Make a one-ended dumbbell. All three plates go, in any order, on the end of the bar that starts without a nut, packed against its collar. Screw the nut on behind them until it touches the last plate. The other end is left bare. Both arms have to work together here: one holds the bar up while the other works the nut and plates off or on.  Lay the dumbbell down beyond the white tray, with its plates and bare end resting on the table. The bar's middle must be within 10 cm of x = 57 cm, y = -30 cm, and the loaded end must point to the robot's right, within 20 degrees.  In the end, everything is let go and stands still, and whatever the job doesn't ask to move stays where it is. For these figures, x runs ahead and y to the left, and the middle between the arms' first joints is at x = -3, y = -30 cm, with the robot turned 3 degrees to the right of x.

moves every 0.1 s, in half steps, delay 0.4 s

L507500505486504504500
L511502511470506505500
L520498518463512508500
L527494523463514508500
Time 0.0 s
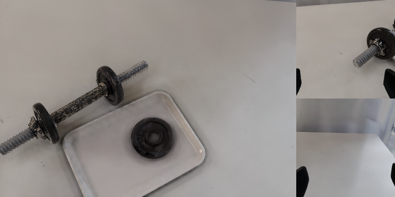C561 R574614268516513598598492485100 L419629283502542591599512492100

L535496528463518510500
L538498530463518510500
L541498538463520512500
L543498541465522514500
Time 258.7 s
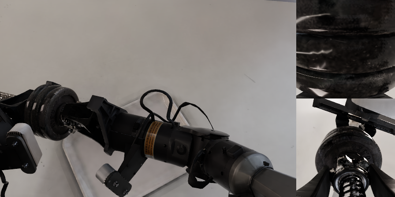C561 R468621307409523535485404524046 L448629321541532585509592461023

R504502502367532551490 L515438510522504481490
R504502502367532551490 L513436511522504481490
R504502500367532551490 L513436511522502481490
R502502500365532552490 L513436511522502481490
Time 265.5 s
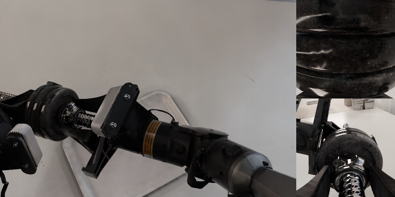C561 R468620308410523536542524588046 L449628320541532585508592461023

R494504499363532554490 L509438511522502481490
R494504499450512520524 L509438511522502481490
R494504499537490486524 L509438511522502481490
R494502499600474460515 L509440511522502481490
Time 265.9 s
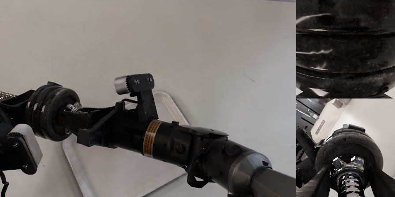C561 R468621308410524537537586535046 L449628320542532585508592461023

R496504500623470450500 L511438511522502481490
R496504500631468447500 L511438511522502481490
R498506500633468447500 L511438511522502483490
R498506502633468447500 L511438511522502483490
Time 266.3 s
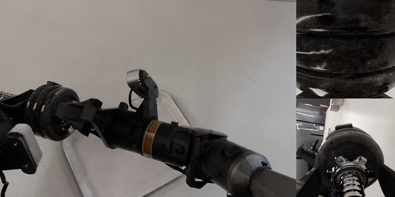C561 R468621308410523537536588531068 L449628320541532585509592461023

R498506502633470447500 L511440511522502483490
R498506502631470447500 L511440511522502483490
R498508502631470447500 L511440511522502483490
R498508504631470447500 L511440511522504483490
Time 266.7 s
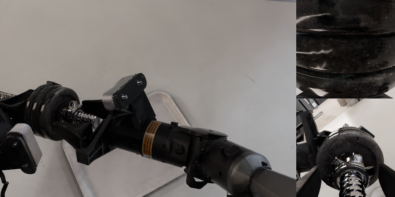C561 R468620308410523536542530586069 L449628320541532585509592461023

R498508504631470445500 L513440511522504483490
R499508506631470445500 L513440511522504483490
R499508506631470445500 L515438510522504483490
R499506506631470447500 L515440510522504483490
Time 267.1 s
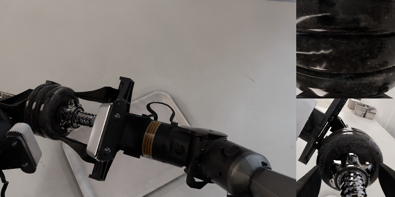C561 R468620308409522536521451584069 L448628321541532586509592461023

R499506506631470447500 L513440511522504483490
R499506508631472447500 L513440511522504483490
R499506508631472447500 L513440511522504483490
R499504508631472447500 L515440510522504483490
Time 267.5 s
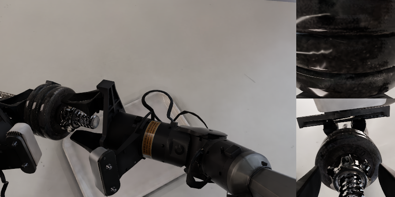C561 R467620307409522534487405527069 L448628321541532586509592461023

R501504510629472449500 L515438510522504483490
R501502510587484466500 L513440511522504483490
R501502510542494483500 L513440511522504483490
R499500510511500495500 L513440511522504483490
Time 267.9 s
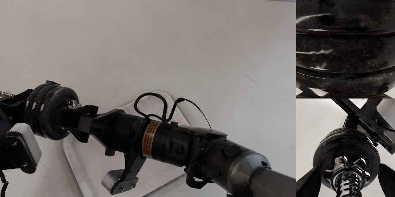C561 R467620307409523534462421451069 L448628321541532586509592461023

R499502508 L513440511522504483490
R499502508 L515440510522504483490
R499502508 L515440510522504483490
R501502508 L513440511522504483490
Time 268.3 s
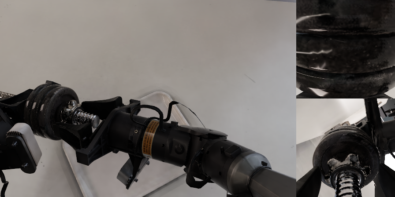C561 R467620307409524534458452423069 L448628321541532586509592461023

R501504506 L513440511522504483490
R500504502 L513438511522504483490
R500504500 L515440510522504483490
L513440511522504483490
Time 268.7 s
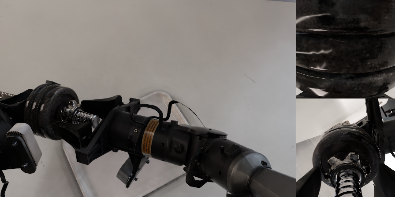C561 R467620308409523535458452423069 L448628321541532586509592461023

L513440509522504483490
L513440511522504483490
L515438510522504483490
L515440510522504483490
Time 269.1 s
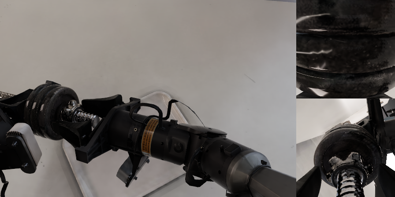C561 R467620308409524535458452423069 L448628321541532586509592461023

R500502500456510517468 L513440511522504483490
R498502500413522534468 L513440511522504483490
R498500500382528546482 L513440511522504483490
R498500502373530551492 L513438511522504481490
R498498502369532551492 L513438511522504481490
R498498500369530551492 L515438510522504483490
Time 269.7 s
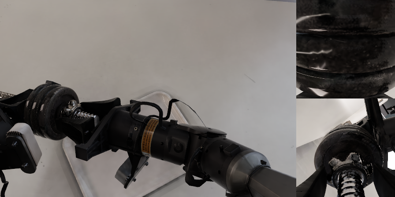C561 R467621308410524535458435437046 L448628321541532586509592461023

R498500498369530551490 L515438508522504483490
R498498498369530553490 L515438508522504483490
R498498498369530553490 L515440510522504483490
R498498498369530553490 L515440510522504481490
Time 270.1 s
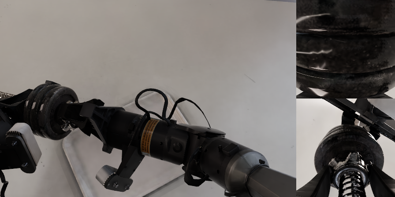C561 R467621309410524536477403507046 L448628321540532586509592461023

R498498498367530553490 L515438508522504481490
R500498498367530553490 L515438510522504481490
R500498498365532554490 L515436510522504481490
R500498496365532554490 L515436510522504481490
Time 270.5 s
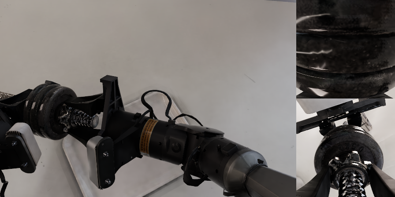C561 R467621309410523536511432572046 L448628321540532586509592461023

R500496496367532553490 L515436510522504481490
R500496498367532555490 L515436510522504481490
R500496500367532555490 L515436510522504481490
R500496500367532555490 L515436510522504481490
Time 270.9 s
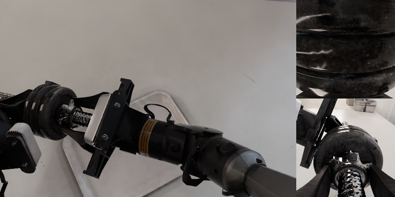C561 R467622309410524536538505592046 L448629321540533586509592461023

R498496500367532553490 L515436510524504481490
R498496498367532553490 L515436510524504481490
R500494498454512519524 L515436510524504481490
R502496500543490485524 L515434510524504483490
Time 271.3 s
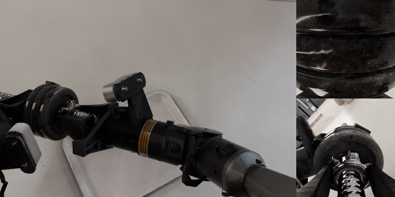C561 R466622309410524536541575552046 L448629321540533585509592461023

R502494500606474460515 L515434510524504483490
R500494498629468451500 L515436510524504483490
R500496496635466448500 L515436510524504483490
R500496496639466446500 L515436510524504483490
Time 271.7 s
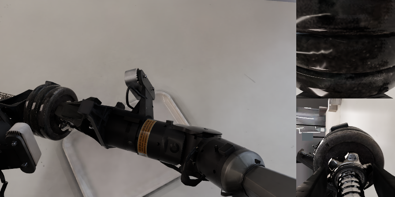C561 R466622309410525536532594515067 L448629321540533585509591461023

R500496496639466446500 L515436510524504481490
R500498496639466446500 L515434510524504481490
R500500498637466446500 L515434510524504481490
R500500498637466444500 L515436510524504481490
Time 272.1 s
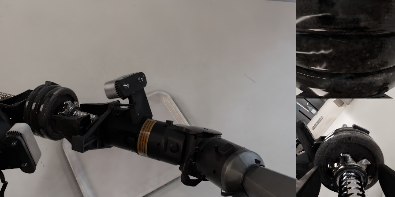C561 R466621309410523537544549576068 L448629321540533585509592461023

R502500498637466444500 L515434510524504481490
R502500500637466446500 L515434510524504481490
R502498500637466446500 L515436510524504481490
R502496502639468446500 L515434510524504481490
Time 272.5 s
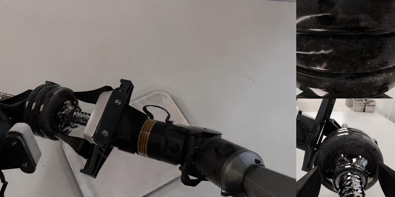C561 R466621309410523536529471591068 L448629321540533585509592461023

R502496502637468446500 L515434510524504481490
R502496502637468446500 L515434510524504481490
R502494502635468448500 L515436510524504481490
R500492502635468448500 L515434510524504481490
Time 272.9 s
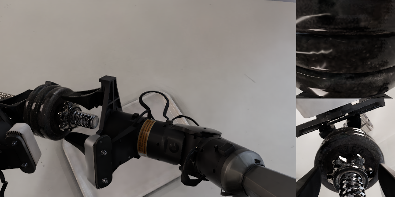C561 R466621308409524535495411546068 L448629321540533585509592461023

R500490502549490484468 L515434510524504481490
R500490502462510518468 L515434510524504481490
R500490502398526542482 L515434510524504481490
R502492502377530550492 L515434510524504481490
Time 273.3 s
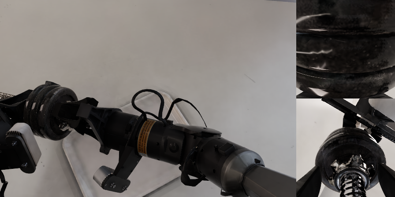C561 R466622308409525534464411470068 L448629321540533585509592461023

R502492502371532553492 L515436510524504481490
R502494502369532553492 L515436510524504481490
R502496502367532553490 L515434510524504481490
R502496502365532554490 L515434508524504481490
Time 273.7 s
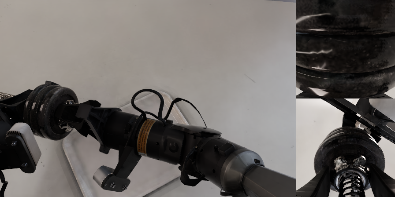C561 R466622309409524535476403506046 L448629321540533585509592461023

R504496502365532554490 L515434508524504481490
R504496500365532554490 L515434510524504481490
R504498500365532554490 L515434510524504481490
R502498500365532556490 L515434510524504481490
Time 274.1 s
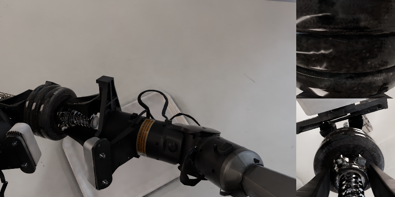C561 R466621309410524535510431572046 L448629321540533585508592461023

R502496498365532556490 L515434510524502481490
R502496498365532554490 L513432511524502481490
R502496498365532554490 L513432511524504481490
R500496498365532554490 L513434511524502481490
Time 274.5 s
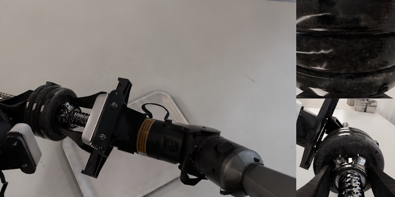C561 R466622309410524536538504593046 L448629320541533585508592461023

R500496498367532553490 L513434511524504481490
R502496498367534553490 L513434511524504481490
R502496498410522536524 L511434511524502481490
R500494496454512519524 L513434511524504481490
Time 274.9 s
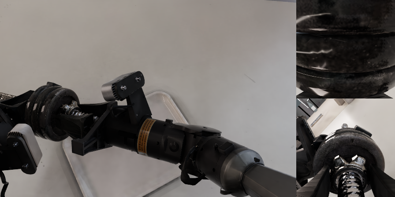C561 R466622309410524536541575552046 L449629320541533585508591460023

R500494496487504508515 L513434511524504483490
R500494496 L513434511524502483490
R502494496 L513434511524504483490
R501494494 L511434511524502483490
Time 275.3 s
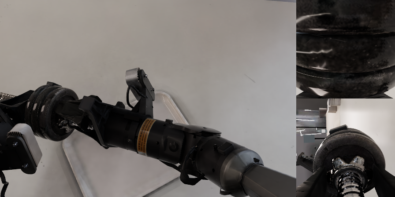C561 R466622309410525536525597495067 L449629320541533585509591460023

R499496494 L513434511524502481490
R500494496 L515436510524504483490
R500494498 L513436511524504483490
R500496498 L513434511524504483490
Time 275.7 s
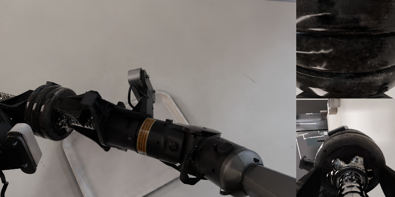C561 R466622309410525537524597494068 L448629320541533585509591461023

L515434510524504483490
L515436510524504483490
L515436510524504483490
L515434510524504483490
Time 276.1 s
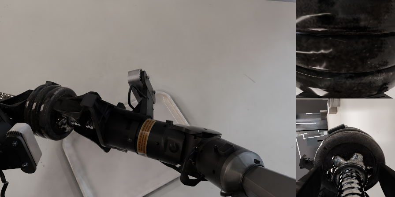C561 R466622309410524537524597494068 L448629321540533585509591461023

L515434510524504483490
L513436511524504483490
L513436511524504483490
L515434510524504483490
L515434510524504483490
L515436510524504483490
R500500500544490483492 L513436511524504483490
R500500500587480466492 L515434510524504483490
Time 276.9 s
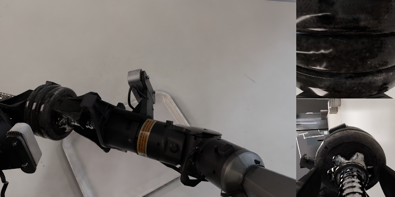C561 R466621309410524537524597495068 L448629321540533585509592461023

R500500500617472452500 L513434511524504483490
R500500500627470449500 L513436511524504483490
R500502500631468447500 L515436510524504483490
R500502500633468447500 L515434510524504483490
R500504500633468447500 L515434510524504483490
R500504502633468447500 L513436511524504483490
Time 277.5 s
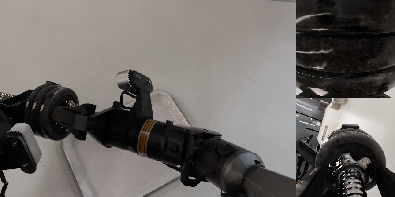C561 R466621309410523537540578548061 L448629321540533585509592461023

R502504502633468445500 L513436511524504483490
R500506502633468445500 L515434510524504481490
R500506502633468445500 L515434510524504481490
R502506504633470447500 L515436510524504483490
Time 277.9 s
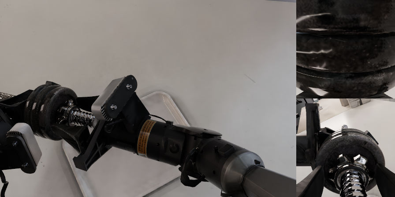C561 R466621309410522537540510591061 L448629321540533585509592461023

R503506506631470447500 L515434510524504483490
R503506506631470447500 L515434510524504483490
R503506508631472447500 L513436511524504483490
R503506508631472447500 L513436511524504483490
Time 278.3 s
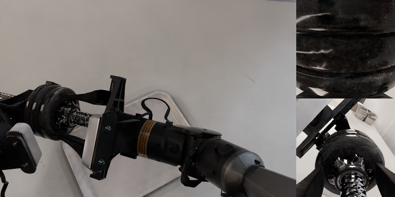C561 R466621308409522535513435575061 L448629321540533585509592461023

R503506510631472447500 L515434510524504481490
R503504510629472447500 L515434510524504481490
R503504510629474447500 L515434510524504483490
R503504512629474447500 L515434510524504483490
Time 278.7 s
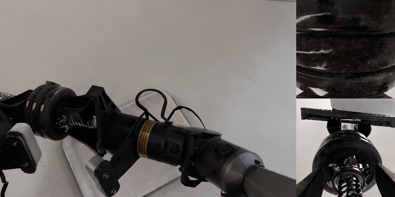C561 R466621308409522534479402507061 L448629321540533585509592461023

R503502512586484464500 L513436511524504483490
R503502510544492481500 L513436511522504483490
R503500510511500495500 L515434510524504481490
R503500510 L515436510522504481490
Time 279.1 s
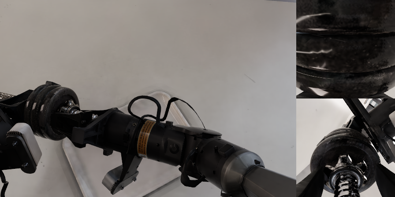C561 R466621308409523534460434437061 L448629321540533585509592461023

R503500510 L515434510524504483490
R503500510 L515436510524504483490
R503500508 L515436510524504483490
R501500506 L513436511524504483490
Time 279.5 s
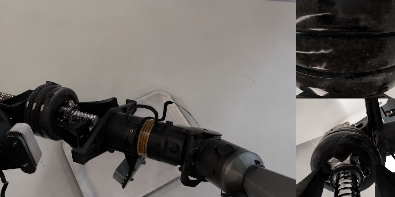C561 R466621308409524534458451423061 L448629321540533585509592461023

R503502506 L515434510524504481490
R502502504 L513434511524504481490
L515434510524504481490
L515434510524504481490
L515436510524504481490
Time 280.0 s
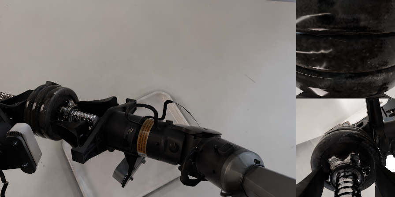C561 R466621308409524535458451424061 L448629321540533585509592461023

R500502502500500500495 L515434510524504481490
R500502502500500498495 L515434510524504481490
R500502502500500498495 L515434510524504481490
R500502500500500500495 L513434511524504481490
R500502498502500500495 L513434511524504481490
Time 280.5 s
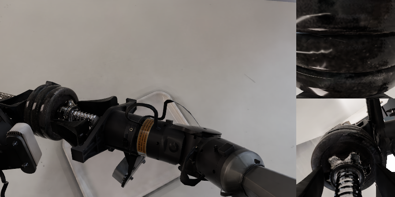C561 R466621308409524535458450424059 L448629321540533585509592461023

R500502498502498500495 L515434510524504481490
R500502498502498500495 L515434510524504481490
R500502498500500500495 L515434510524504481490
R500502496500498500495 L515434510524504481490
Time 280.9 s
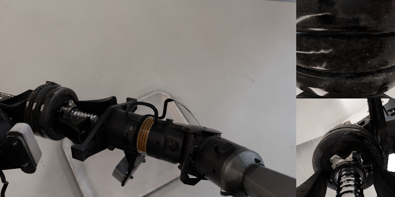C561 R466621309410524535457450425051 L448629321540533585509592461023

R500502496500498500495 L515434510524504483490
R498500496500498500495 L515434510524504481490
R500500496500498500495 L513436511524504481490
R500500496458510517509 L515434510524504481490
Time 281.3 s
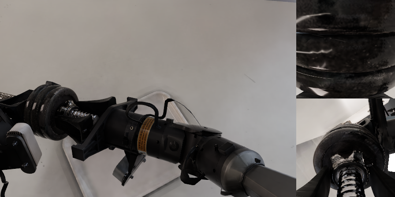C561 R466621309410524536457451424046 L448629321540533585509592461023

R500500496413520534500 L515434510524504481490
R498502496381528548500 L515434510524504481490
R498502496369530551500 L513434511524504481490
R498500496367530553500 L513434511524504481490
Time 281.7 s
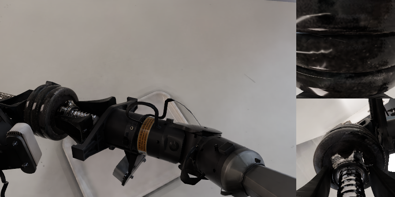C561 R466621309410524536457447427046 L448629321540533585509592461023

R498500496365530554500 L515436510524504481490
R498498496365530554500 L515434510524504483490
R498498496365530554500 L515434510524504483490
R498498496367530553500 L513436511522504481490
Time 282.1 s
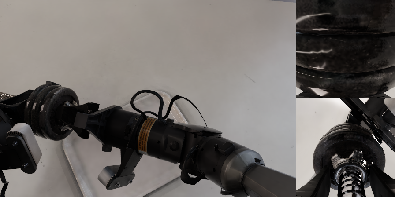C561 R466621309410523536470405487046 L448629321541533585509592461023

R498496496367530553500 L513436511522504481490
R498496496367530553500 L513436511522504483490
R498496496365532554500 L515436510524504483490
R500496496365532554500 L513436511524504483490
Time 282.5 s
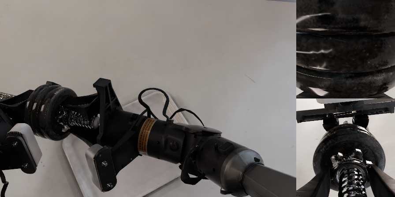C561 R466622309410524536503420560046 L448629321541533585509592461023

R500496496367532553500 L513436511524504483490
R500494498367532553500 L513436511524504483490
R500496498367532553500 L513436511524504483490
R500496500367534553500 L513436511524504483490
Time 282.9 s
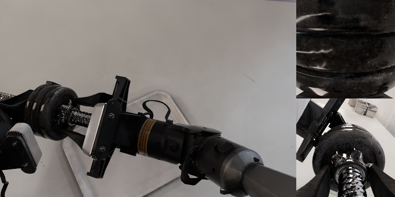C561 R466622309410524536534487593046 L448629321541532585509591461023

R500496500367534553500 L513436511524504483490
R500496500367534553500 L513436511524504483490
R502496502367534553500 L513436511524504483490
R502496502409524534500 L513436511524504483490
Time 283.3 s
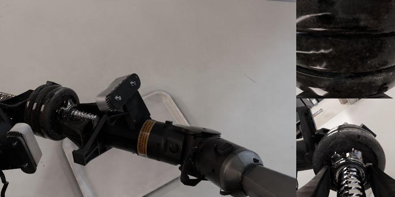C561 R466622308410524536542562566046 L449629320541532585509592461023

R502496502452512518500 L513436511524504483490
R502496502483506506500 L513434511524504483490
R502496502492504503500 L513434511524504481490
R502496502 L513436511524504481490
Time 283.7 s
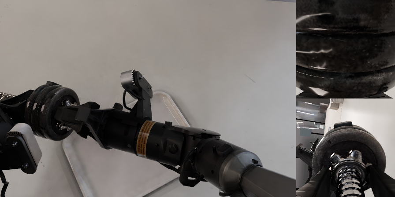C561 R466622308410524535526597501046 L449629320541533585509592461023

R502496502 L513434511524504481490
R502496502 L513434511524504481490
R502498502 L513434511524504481490
R502498502 L513434511524502483490
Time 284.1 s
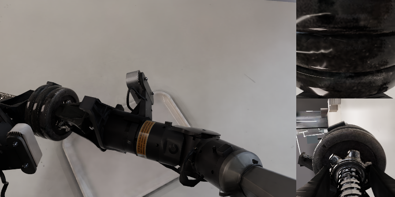C561 R466622308410524535524597495046 L449629320541533585509592461023

R502498502 L513434511524502483490
L513436511524502483490
L511436511524502483490
L509434511524502483490
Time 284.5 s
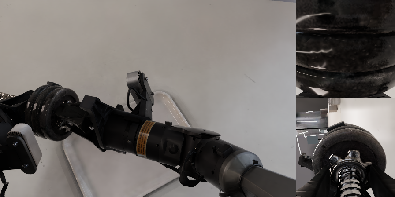C561 R466622308410524535523597494046 L449629320541533585509591461023

L509436511524502483490
R500498502542490483515 L511436511524502483490
R502498502583480466515 L511436511524504483490
R502498500616472455507 L511436511524504483490
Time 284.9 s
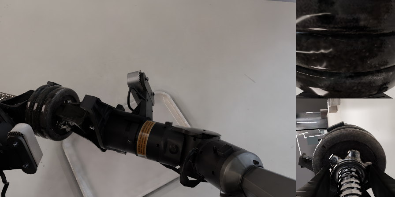C561 R466622308410524536523597493046 L449629320541533585509591461023

R500500498627468449500 L513434511524504483490
R500502496631468447500 L513434511524504481490
R500502496633466447500 L515436510522504481490
R502504496633466447500 L515434510524504481490
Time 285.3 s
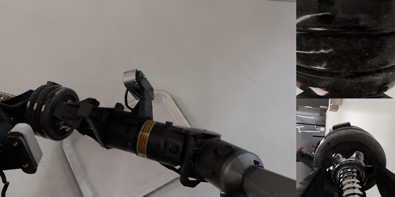C561 R466622309410524537534591525060 L448629321541533585509592461023

R502504496631466447500 L515436510524504483490
R499504494590476464500 L513434511524504483490
R499506494550486478500 L513436511524504483490
R499506494519492492500 L513436511524504483490
